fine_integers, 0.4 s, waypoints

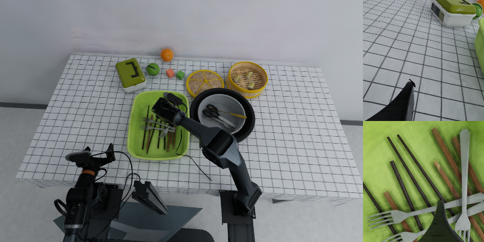R 342 28 78, 26 -6 -96, -51 -85 -8, 48. L 172 308 117, 93 5 -37, 13 -97 19, 100. Camera -107 -42 908, 47 1 -88, 4 -100 1
34192,2839,7848,-29867,8451,-4149,4794,17208,30829,11747,25107,3209,17157,9980

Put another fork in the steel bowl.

35564,1813,2310,-30178,8516,-4009,4886,17210,30826,11750,25104,3211,17156,9980
